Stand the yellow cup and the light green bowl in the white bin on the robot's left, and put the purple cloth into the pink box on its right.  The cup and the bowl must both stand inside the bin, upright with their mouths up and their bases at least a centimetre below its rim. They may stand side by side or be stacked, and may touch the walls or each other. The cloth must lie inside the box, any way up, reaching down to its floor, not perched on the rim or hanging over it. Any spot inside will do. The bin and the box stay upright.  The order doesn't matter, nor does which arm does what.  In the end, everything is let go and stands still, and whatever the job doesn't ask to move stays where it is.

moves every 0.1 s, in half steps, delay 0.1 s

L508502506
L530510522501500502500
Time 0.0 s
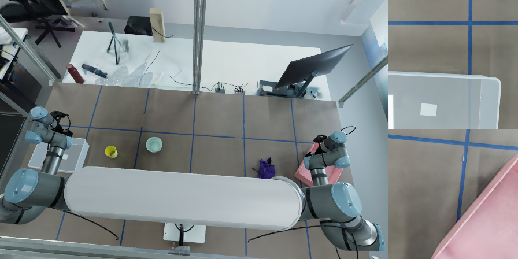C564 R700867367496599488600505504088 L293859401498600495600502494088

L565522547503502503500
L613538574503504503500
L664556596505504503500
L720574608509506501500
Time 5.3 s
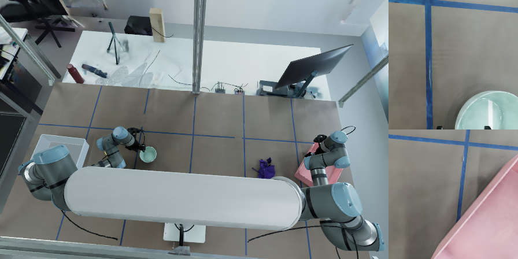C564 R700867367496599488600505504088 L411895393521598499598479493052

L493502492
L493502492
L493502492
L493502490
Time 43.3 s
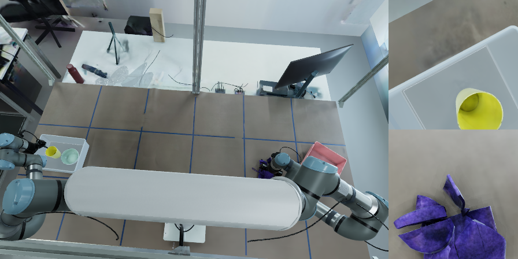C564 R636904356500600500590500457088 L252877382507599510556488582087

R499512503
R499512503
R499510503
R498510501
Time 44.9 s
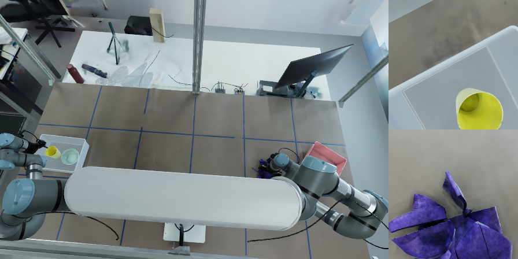C564 R636908357500600500590500457088 L252877382507599510556488582087

hold
hold
hold
hold
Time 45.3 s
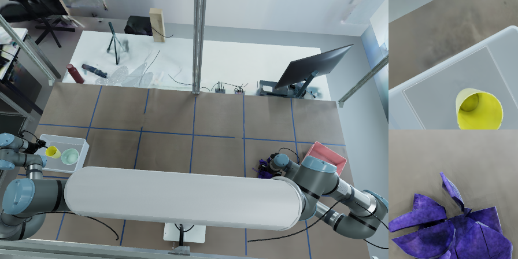C564 R636908357500600500590500457088 L252877382507599510556488582087

hold
hold
hold
R499496503
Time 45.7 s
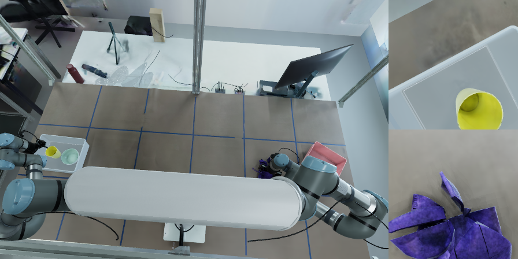C564 R636909357500600500590500457088 L252877382507599510556488582087

R498494501
R498490501500500500490
R498486501500500500490
R498484501500500500476
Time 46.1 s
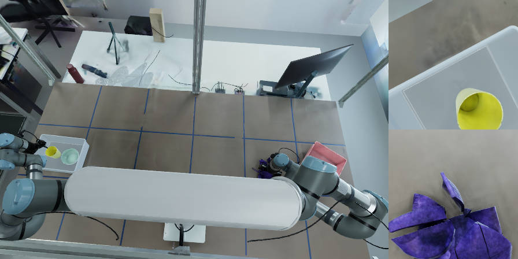C564 R636908357500600500590500457088 L252877382507599510556488582087

R500484500500500500476
R502484499500500500469
R502486499500500500471
R502486499500500500465
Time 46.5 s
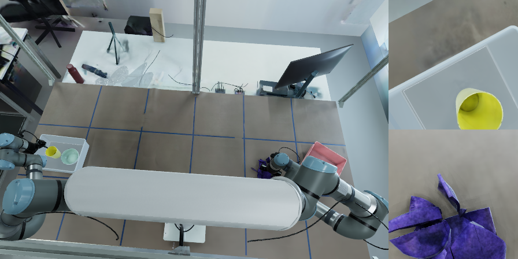C564 R636907357500600500590500457065 L252877382507599510556488582087

R502486499500500500467
R502486499500500500460
R502486499500500500461
R501486497500500500464
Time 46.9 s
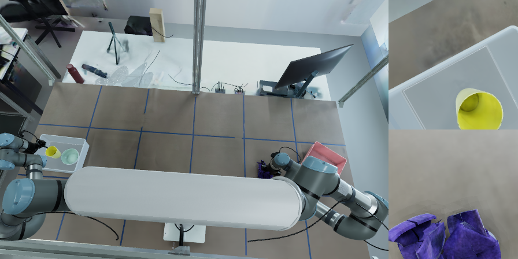C564 R636905357500600500590500457035 L252877382507599510556488582087

R501486497500500500468
R501476497500500500468
R501468497500500500468
R502460499
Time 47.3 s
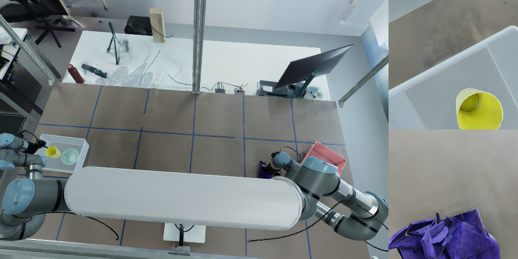C564 R636903357500600500590500457032 L252877382507599510556488582087

R502454499
R502452499
R504450499500500500471
R504450499500500500483
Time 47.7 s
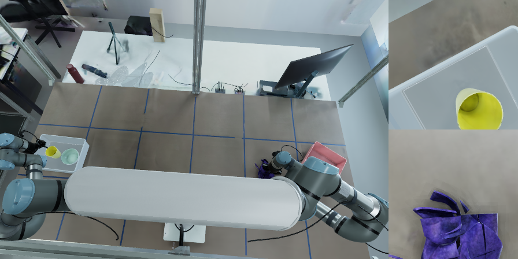C564 R636898357500600500590500457017 L252877382507599510556488582087

R504448499500500500485
R500500500500500500486
R500500500500500500487
R500508500500500500487
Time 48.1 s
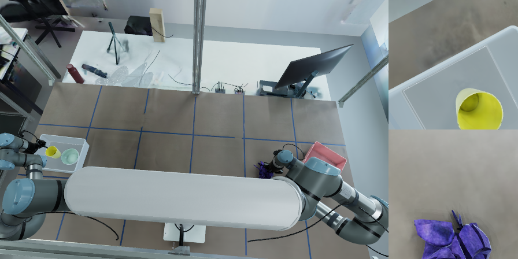C564 R636894357500600500590500457014 L252877382507599510556488582087

R498506501
hold
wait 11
R502488499
R502476499
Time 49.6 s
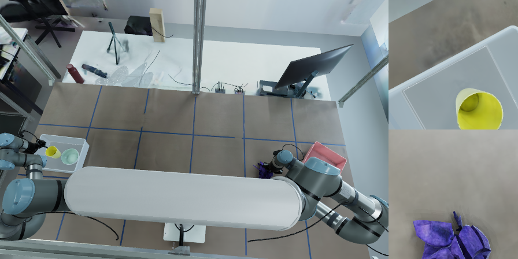C564 R636895357500600500590500457013 L252877382507599510556488582087

R502464499
R502466499
R504462499
R504460499
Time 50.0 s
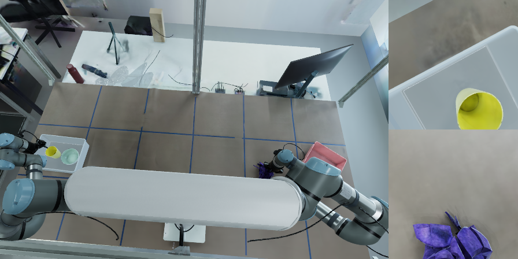C564 R636891357500600500590500457013 L252877382507599510556488582087

R506456500
R508454500
R508452500
R508450500
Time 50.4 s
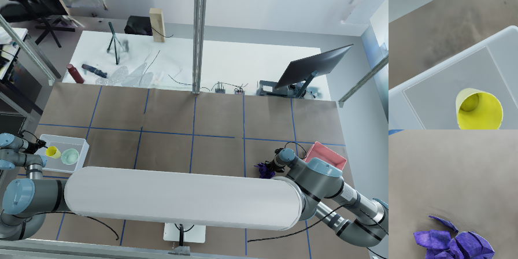C564 R637886357500600500590500457013 L252877382507599510556488582087

R508458498
R510458499
R513458500
R515456500
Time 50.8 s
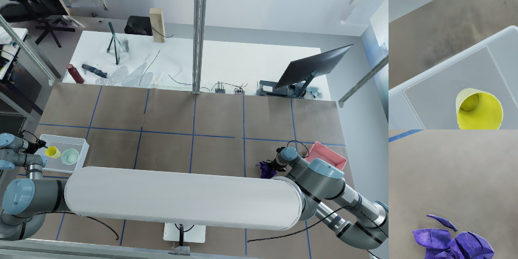C564 R637881357500600500590500457013 L252877382507599510556488582087

R517454501
R517454501
R519454500
R519454500
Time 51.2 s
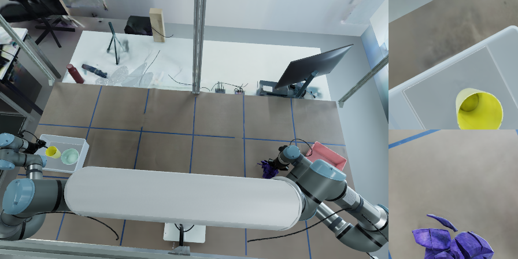C564 R639876357500600500590500457013 L252877382507599510556488582087

R515462500
R516462499
R516462499
R519458500
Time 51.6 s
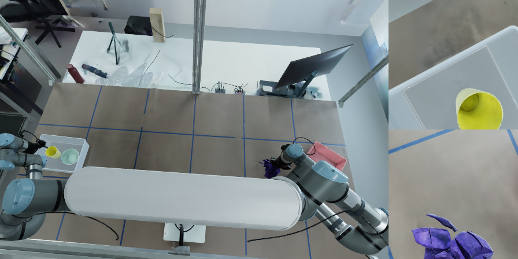C564 R641871358500600500590500457013 L252877382507599510556488582087

R521456500
R521454500
R519458500
R515470500
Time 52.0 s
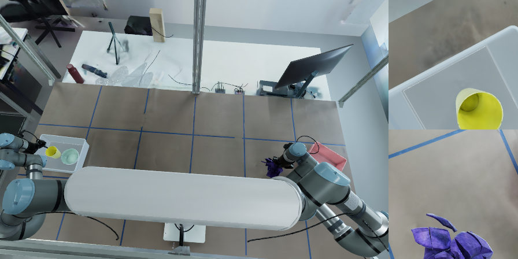C564 R643866358500600500590500457013 L252877382507599510556488582087

R510480499
R506490498
R504494499
hold
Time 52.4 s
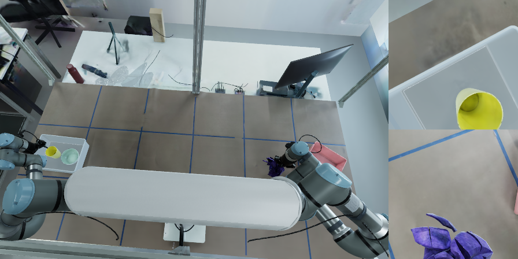C564 R645863358500600500590500457013 L252877382507599510556488582087

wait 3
R507500502
R526500509499500498490
R557500520501500496490
R594498534500500492490
R629494546499498490490
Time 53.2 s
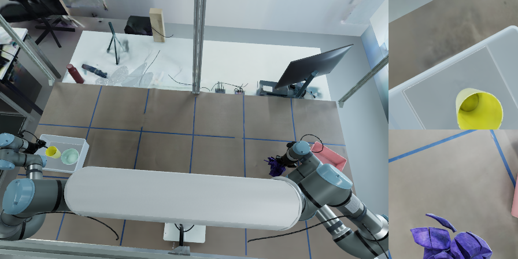C564 R648863359501600500590500457013 L252877382507599510556488582087

R665488552498498488490
R694480553498498488490
R716472548497500490490
R732462539496500493490
